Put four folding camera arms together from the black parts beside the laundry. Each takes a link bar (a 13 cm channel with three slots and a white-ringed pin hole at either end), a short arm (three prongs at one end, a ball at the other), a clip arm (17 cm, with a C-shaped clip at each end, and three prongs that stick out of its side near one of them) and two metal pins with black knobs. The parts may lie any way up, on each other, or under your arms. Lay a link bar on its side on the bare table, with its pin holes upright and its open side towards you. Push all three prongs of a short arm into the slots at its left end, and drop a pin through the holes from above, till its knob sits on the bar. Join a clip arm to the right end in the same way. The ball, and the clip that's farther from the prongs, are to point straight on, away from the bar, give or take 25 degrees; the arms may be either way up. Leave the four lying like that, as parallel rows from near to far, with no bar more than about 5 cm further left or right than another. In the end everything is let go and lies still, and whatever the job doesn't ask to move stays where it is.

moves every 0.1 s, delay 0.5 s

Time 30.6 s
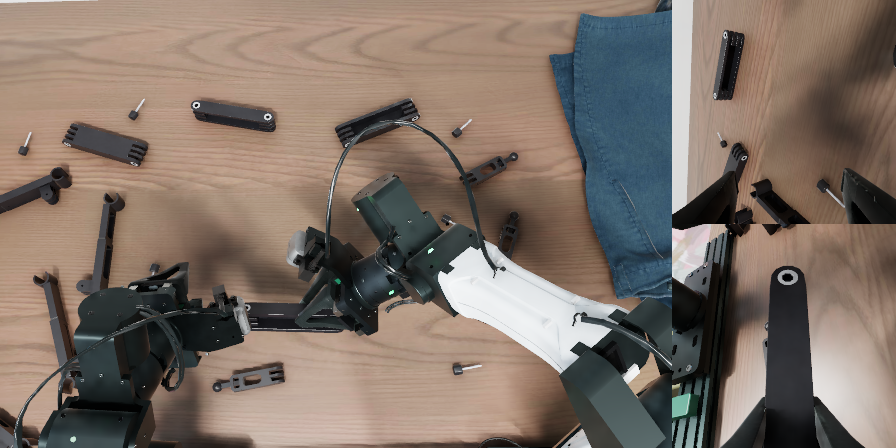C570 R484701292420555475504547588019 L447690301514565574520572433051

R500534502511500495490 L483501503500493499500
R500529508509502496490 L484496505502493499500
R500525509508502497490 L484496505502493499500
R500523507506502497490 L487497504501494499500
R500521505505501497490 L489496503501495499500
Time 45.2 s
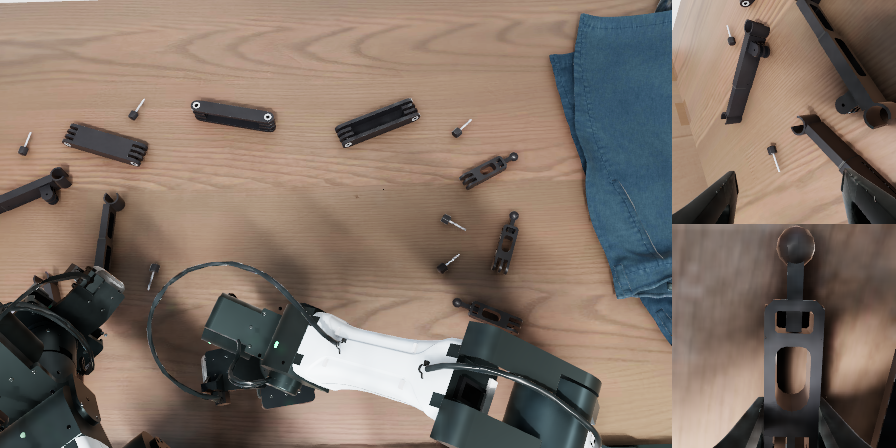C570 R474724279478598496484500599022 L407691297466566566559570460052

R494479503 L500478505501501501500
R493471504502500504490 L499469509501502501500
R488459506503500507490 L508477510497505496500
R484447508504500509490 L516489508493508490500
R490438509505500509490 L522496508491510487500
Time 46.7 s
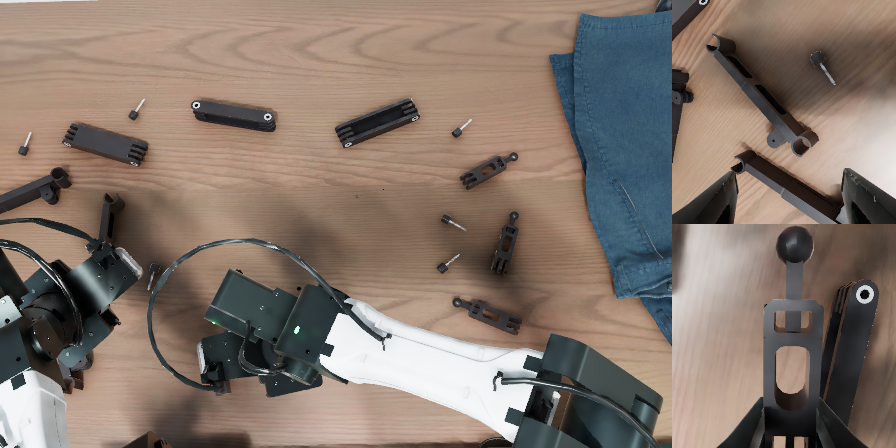C570 R475707283470596501478492597021 L419690299498588547564537433052

R506485529522491505490 L529495511489505483500
R507485528523492504490 L530496511488504484500
R507484529523493504490 L530496511487504484500
R504481527523494504490 L530496510486503484500
R503479525522495503490 L530496511486502484500
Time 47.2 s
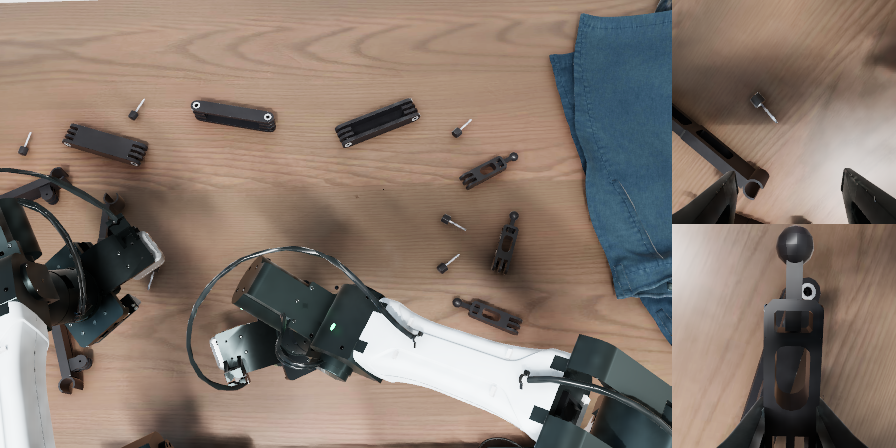C570 R475707292458589515467469589021 L429691301521594527561509421052

R501477524521495503490 L530496511486502485500
R501476524521496503490 L531496510485502485500
R503479519516498502490 L531497510485501486500
R505483512510500501490 L531497510484501486500
R505484508507501501490 L530497510484500487500
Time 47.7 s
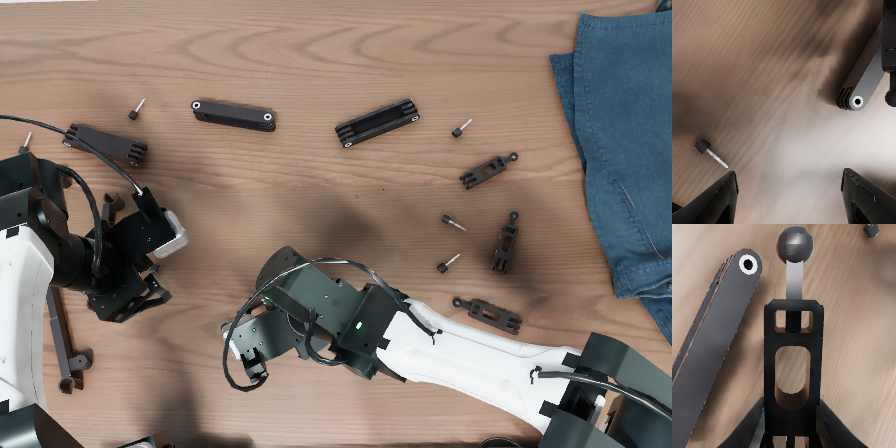C570 R475706301449580531460446574021 L439693303539592504554481418052

R504484507506502502490 L528497510485499489500
R504484507505503503490 L523496509489499491500
R504484507504503503490 L520494507490498492500
R503486506504503502490 L518493505491497493500
R502492504502502501490 L517494504491497493500
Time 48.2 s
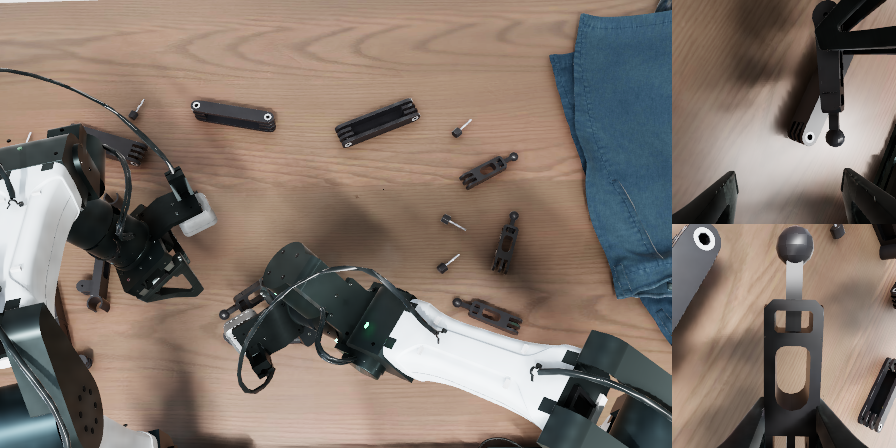C570 R473703306445573539456434561021 L449694305552583479544453424052

R501497502 L516494504491497494500
L515494504492497494500
L515494504492497494500
L513494504493497494500
L511495505495498495500
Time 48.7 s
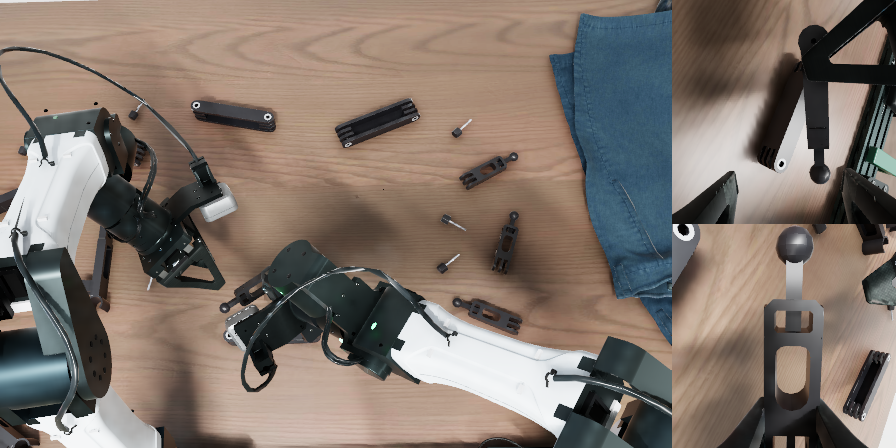C570 R474700307444571543458431559021 L456695306558574466539438432052

L508495505497498497500
L507496505499498497500
L506496504499498497500
L506496504499498497500
L505497503
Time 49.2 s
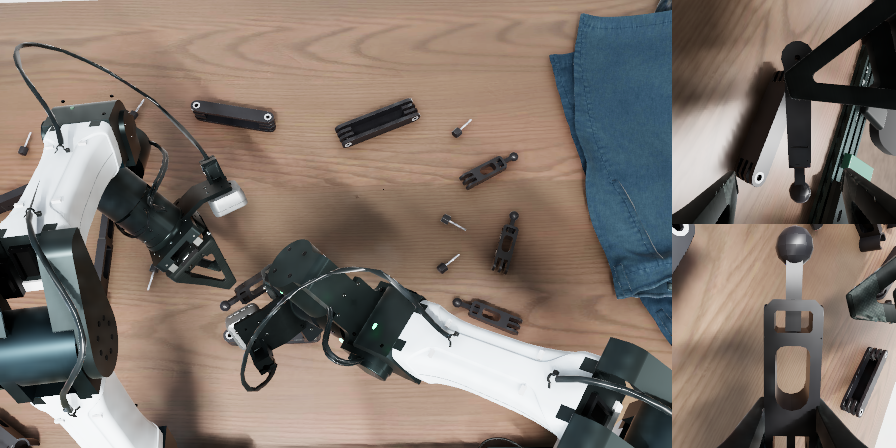C570 R474699308444570544459431559021 L460694305562567459537430439052

L503498502
L502499501
hold
hold
hold
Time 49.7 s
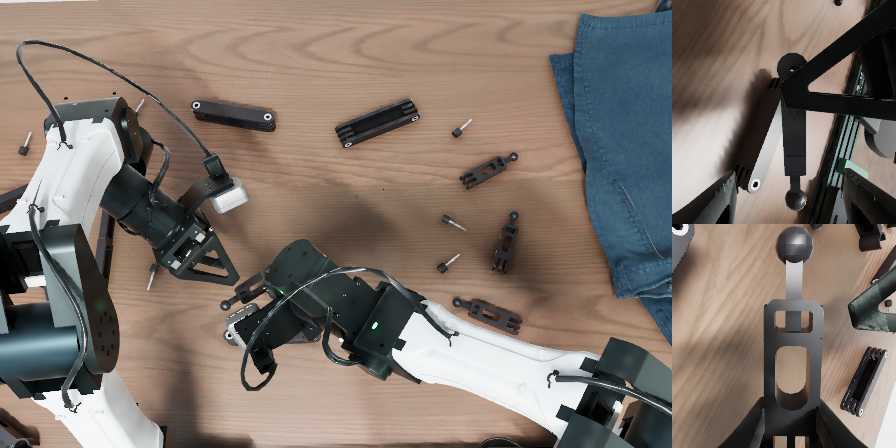C570 R474699308444570544459431559021 L461693306563566459536428440052

hold
L504503497
L510506494502499500500
L512508492
L511506489
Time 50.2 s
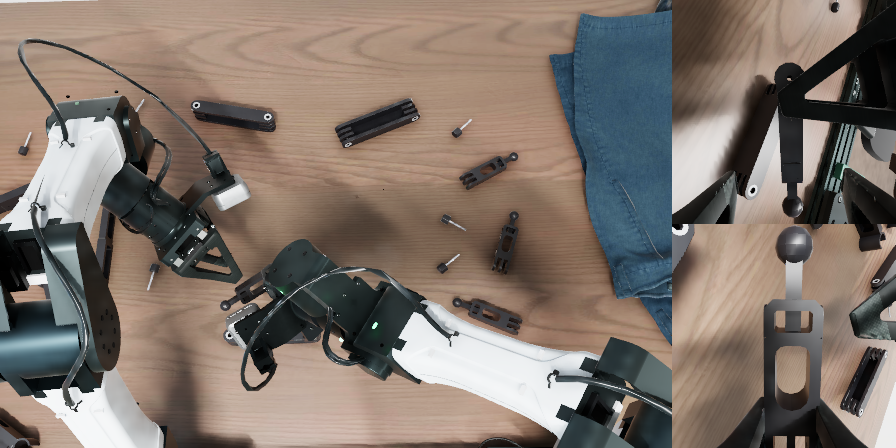C570 R475699308444570544459431559021 L462693307564565459536427441052

L509502491
L508502492503499500500
L507502492503499500500
L507501492
L505500493
L505501494
L505502494
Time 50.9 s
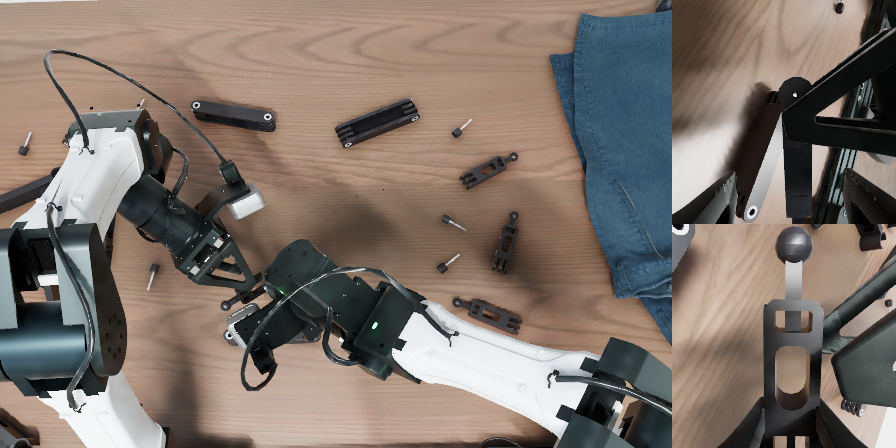C570 R475699308444571544459431559021 L466697305564565460536428441052

L505501494
L504499495
R498499500 L503497496
R498499500 L502496496503499500493
R498499499 L502496496503499500493
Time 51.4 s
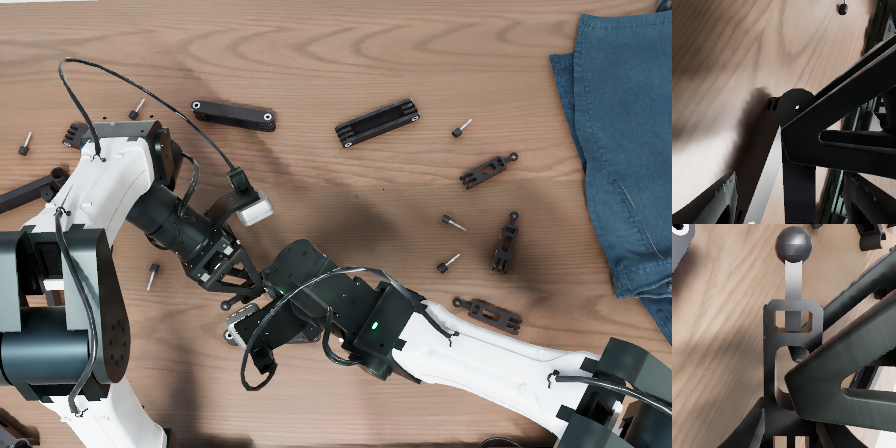C570 R475699308444571544459431559021 L468699304565565460536428441052

R498499499 L501496496503499500486
R498499500 L501497497502500499486
L500499498501500500486
L500501499500500500486
L499500499500500500486
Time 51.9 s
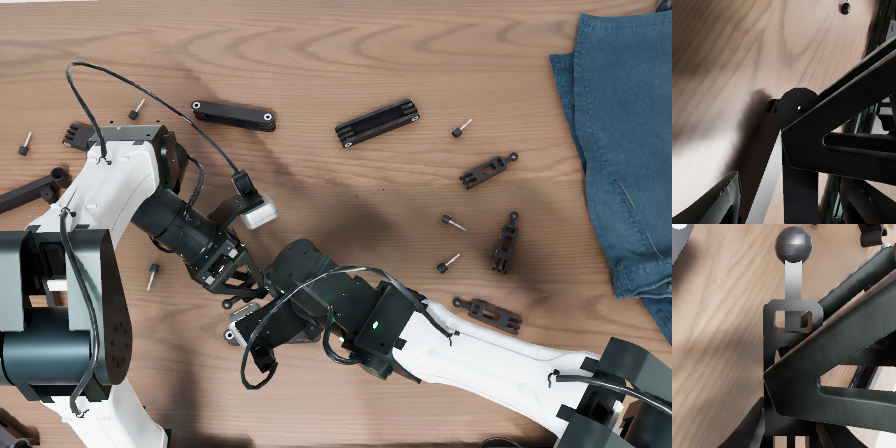C570 R475700308445571544459431559021 L469700303564565460537428441047

L499500500500500500487
L499500500500500500489
L500499499500500500491
L500499499500500500492
L500499499500500500495
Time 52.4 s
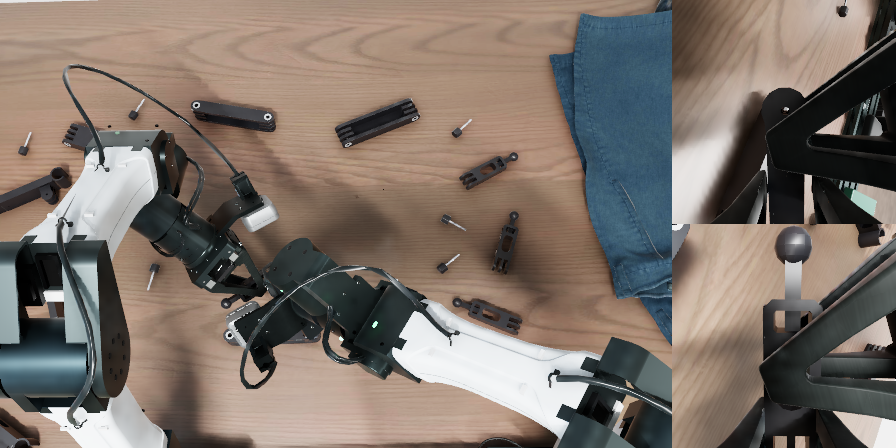C570 R475699308445570545459431559021 L470699302565566462537429440020

R500501500500500500520 L500499499500500500495
R500501500500500500520
R500501500500500500513
hold
hold
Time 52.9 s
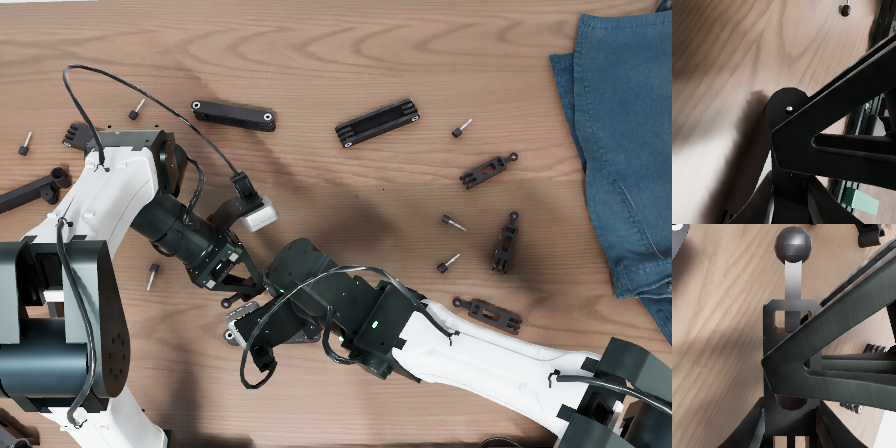C570 R475699308445570545459431559021 L469700303565566462537429440013

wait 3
R502494496501500501500
R504486493501499502500
R507479491502499503500 L500494502501500500490
R511477489502499503500 L500487504503500499490
R518480488501500502500 L498479507506500500490
R524479487500501502500 L495474510508500501490
R523502486492503501500 L490476500509501502490
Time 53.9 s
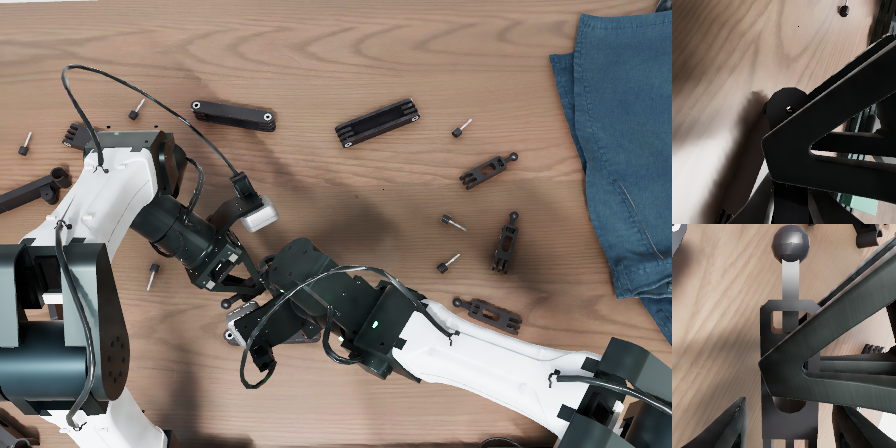C570 R475698309444570545460430559040 L469699302565566463537430440013

R519528485484504499500 L485481489510503502490
R515544485478505500500 L478497487516506503490
R511544486476505503500 L473513488520509504490
R511545486475506504500 L471520492523512505490
R509542485474506505500 L471521492524514507490
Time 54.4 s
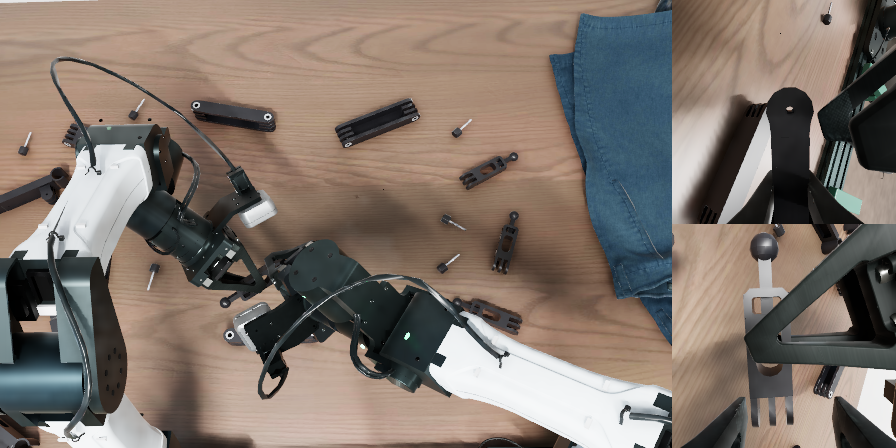C570 R478686306440564547465425556040 L470693301566565463536429440013

R506535483474505507519 L471522492524515508490
R505532483474505507519 L470523491523515509490
R506533482474504506509 L469524491522516510490
R506533482473504506500 L468524490522516511490
R507533481473504506500 L468524490521517513490
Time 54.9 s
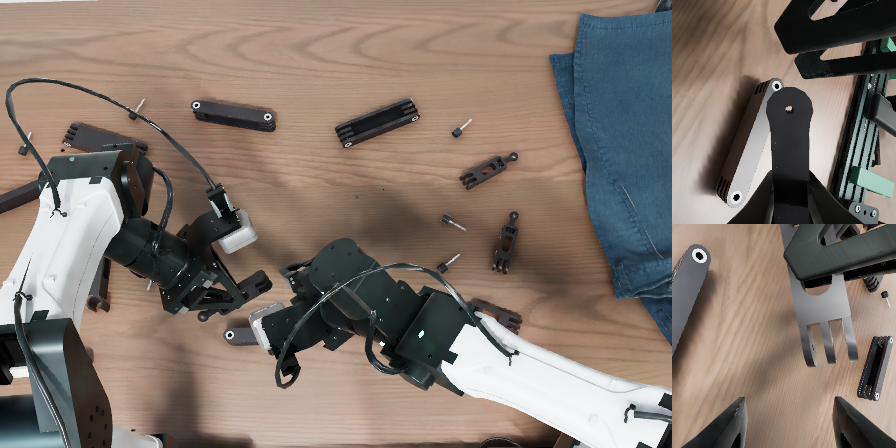C570 R481694303437568537474436573040 L463693296563573474533444424013

R507533481473505506500 L468523489520517514490
R507532480473504505500 L471526489516517513490
R507530481475504503500 L474528489511516512490
R507527483478503502500 L479526490507515510490
R506522484481502502500 L483522495504511508490
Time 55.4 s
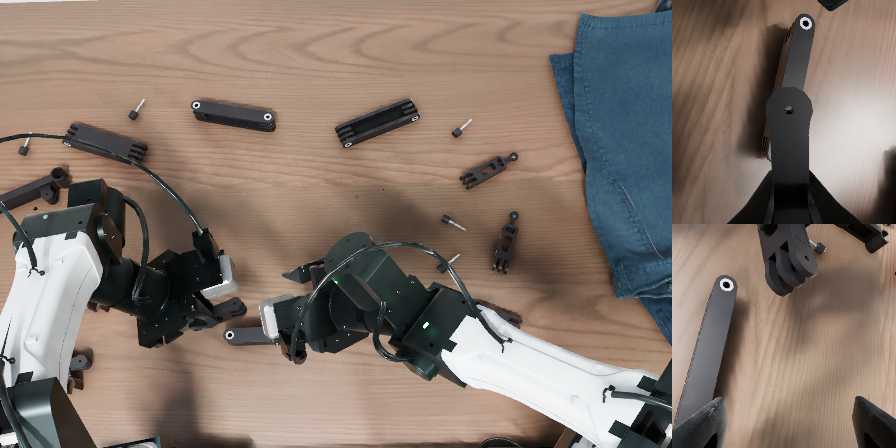C570 R482700300430567524487455588059 L454701292552585489523473406013

R506519485483501502500 L487519500503508507490
R506518486485501501500 L489518502502505505490
R506518487487500500500 L492516499500503504490
R507518488488500500500 L493514500499502503490
R507518488488500500500 L493513501500501503490
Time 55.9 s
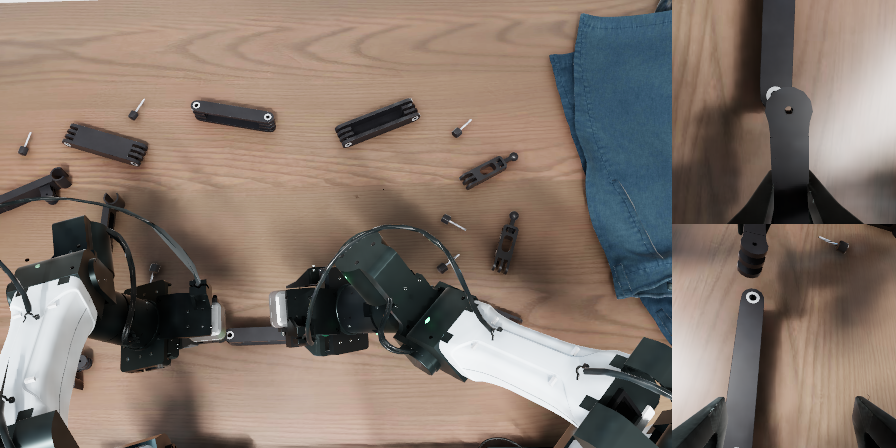C570 R481706297424564512495476597059 L446710288541591497507493400013

R507518488488500499500 L493513502
R506519487488500499500 L494513501
R506518488489501499500 L494514501499500503490
R507518489490501498500 L493513500499499503490
R508518490492500497500 L492512497498499504490
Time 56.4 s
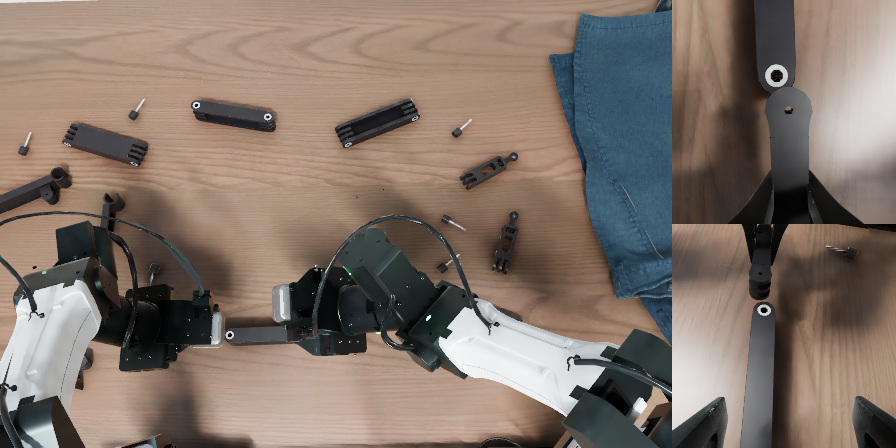C570 R480706295420560506498487599059 L444715290537593499501498400013

R508518491493500497500 L491512496497499505490
R509517492494500497500 L491512496496499505490
R509517492495500497500 L491512496496499505490
R507514494496500497500 L491512496497499505490
R503508497 L491512496496499505490
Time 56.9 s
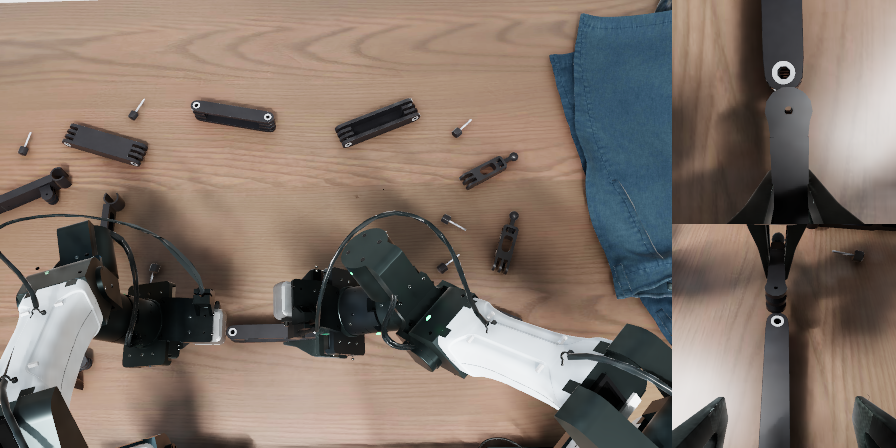C570 R480706294418558503499494600059 L445716291539592502500502400013

R501503499 L491512495496499505490
R501501499 L490512496496499505490
L490512496496499505490
L490512496496499505490
L490512496497500506490
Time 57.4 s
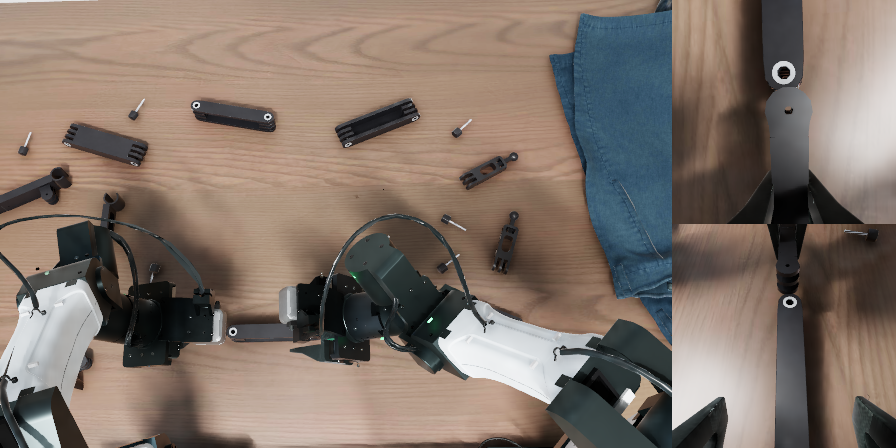C570 R482710292420560500499499600059 L445716291540592502500502400013

L490512495497500506490
R500503502500499500500 L490512495496500506490
R500505504499498500500 L490512495496500506490
R498511501498497500500 L490512496496499506490
R494512497499496499500 L490512496497499506490
R490510497501497500500 L490512496497499506490
R489508500502498501500 L490512495496500506490
R490504500502498501500 L490512495496500506490
R491506498 L490512495496499506490
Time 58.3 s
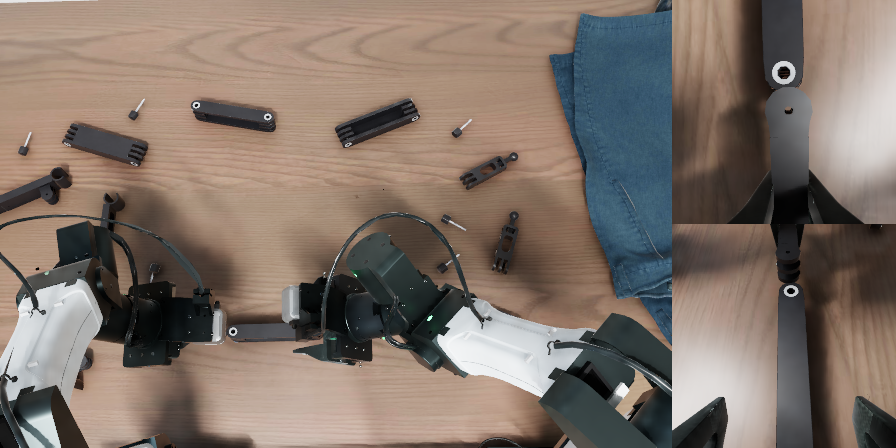C570 R483713292421561498499502600059 L445716291540592502501502400013

R490504499 L490512495496499506490
R490505499 L490512495496499506490
R489504501 L491511495496500506490
R488503502503500501500 L491512495496500506490
R486501504503500502500 L490511495497500506490
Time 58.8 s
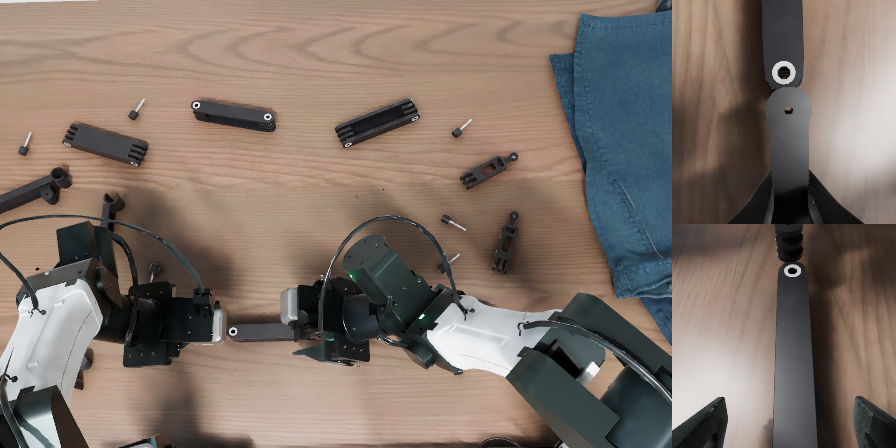C570 R482718292421561497498503600059 L445716291540592502501502400013

R488500504503500501500 L490511495496500506490
R491500503 L490512495496500506490
R491496504503500501500 L490511495496500506490
R491495505504500501500 L490511495496499506490
R491496505503500501500 L490511495496500506490
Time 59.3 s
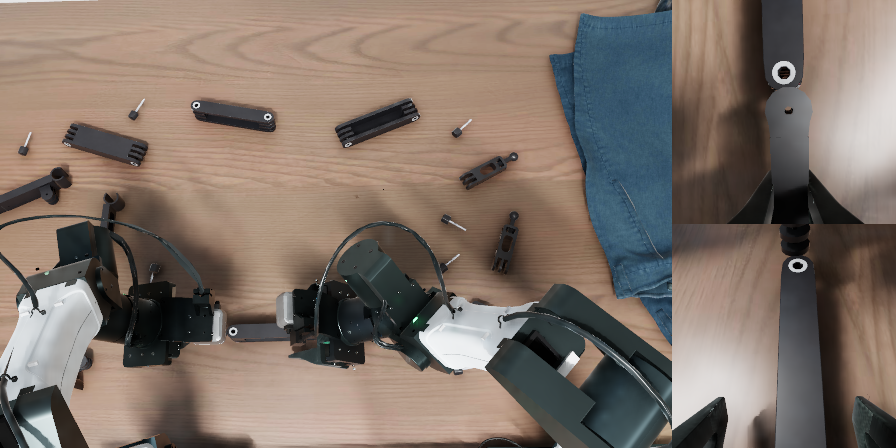C570 R480720292420560496497503600059 L445716291540592502501502400013

R491496504503500501493 L490511495496500506490
R492496504503501501493 L490511495496500506490
R495497503502501500486 L490511495496500506490
R498499502501501500486 L490511495496500506490
R499499502500500500486 L490511495496500506490
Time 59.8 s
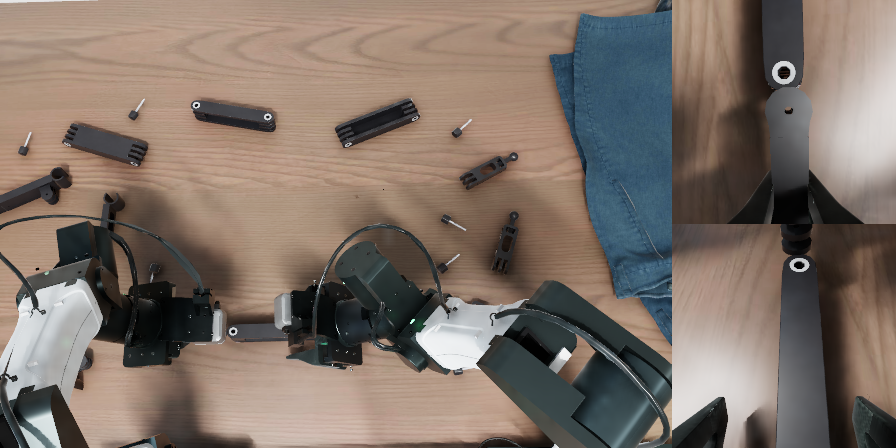C570 R479721292420560496497503600059 L445716291540592502501502400013

R500500500500500500486 L490511495496500506490
R500500500500500500486 L490511495496500506490
R501501499500500499486 L490511495496500506490
R501501499500500499486 L490511495497500506490
R501501500500500500489 L490511495497500506490
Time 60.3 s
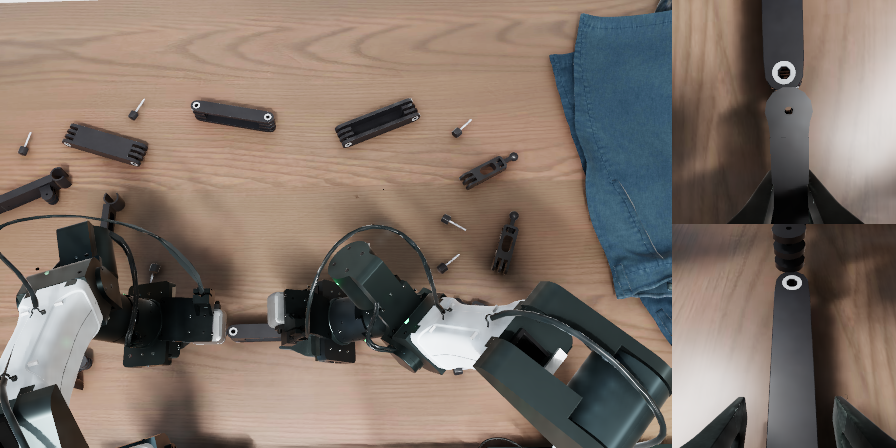C570 R477720293420560498497500600036 L445716291540592502501502400013

R501501500500500500493 L490511495496500506490
R501501499500500500493 L490511495496500506490
R501501499500500500493 L490511495496499506490
L490511495496499506490
L490511495496500506490
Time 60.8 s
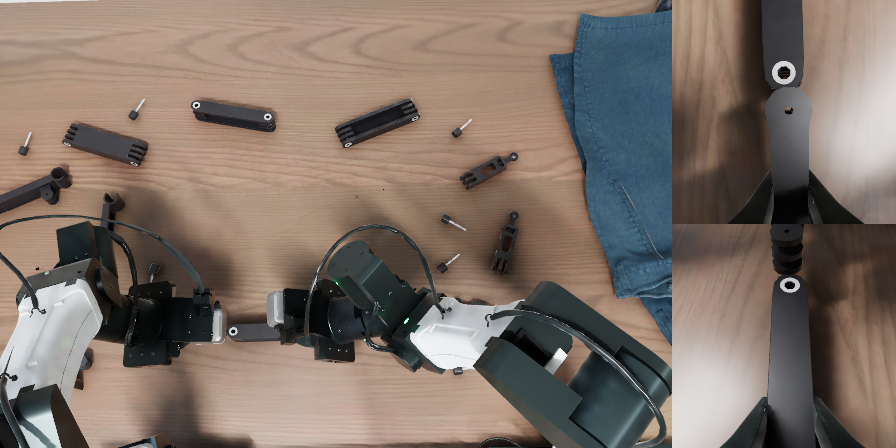C570 R477720293420560498497500600019 L445716291540591502501502400013

L493506498500502507490
L497501500504504508490
L493501500503501508490
L489502500501499507490
L486503499500496505490
L485503500500495505490
L486503499500495505490
R501501499 L491500501500497503490
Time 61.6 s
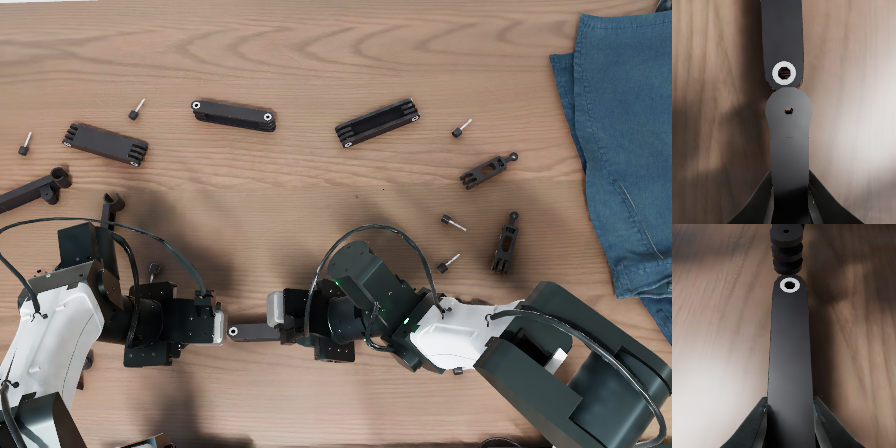C570 R477720293420560498497500600019 L445716292538592504499505400013

L494499502
L495498503
L496498503
L496498503
L497498503
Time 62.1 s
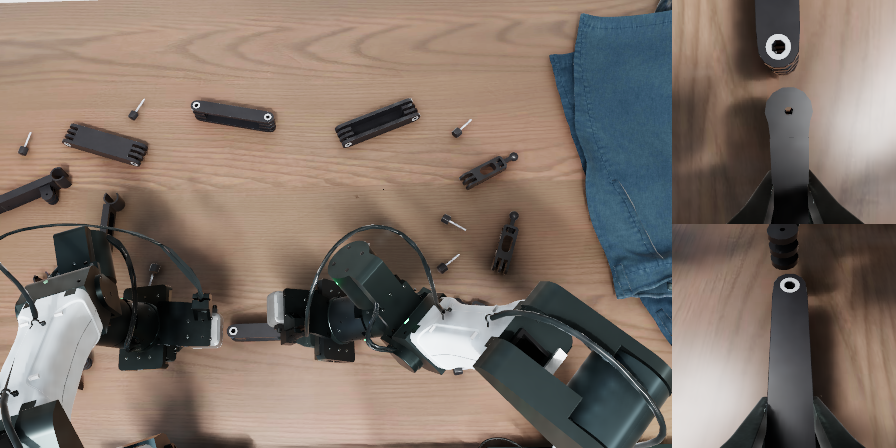C570 R477720293420559498498499600019 L443717291534594504501504400013

L498498503
L499498503
L499498503
L499498503
L499498503
